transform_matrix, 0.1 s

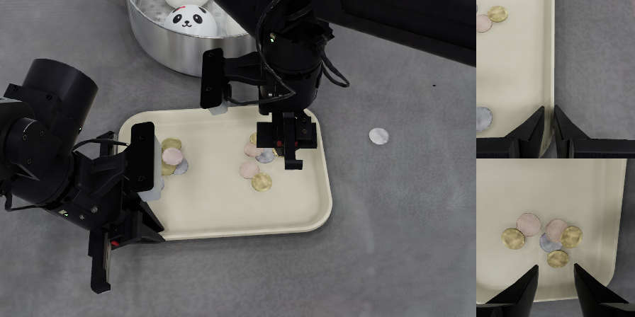R 372 -54 34, 2 0 -100, 99 -10 2, 33. L 268 97 22, -1 -53 -85, -100 1 1, 9. Camera -33 31 620, 54 -4 -84, -8 -100 0
right matrix: 0.097 0.995 0.024 0.372 0.995 -0.097 0.003 -0.054 0.006 0.023 -1.000 0.034; gripper: 0.033
left matrix: -0.007 -1.000 -0.011 0.268 -0.849 0.012 -0.527 0.097 0.528 0.005 -0.850 0.022; gripper: 0.009

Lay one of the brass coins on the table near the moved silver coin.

right matrix: 0.095 0.995 0.030 0.372 0.995 -0.095 0.008 -0.053 0.011 0.029 -1.000 0.015; gripper: 0.032
left matrix: -0.007 -1.000 -0.010 0.268 -0.849 0.012 -0.528 0.097 0.528 0.005 -0.849 0.022; gripper: 0.002
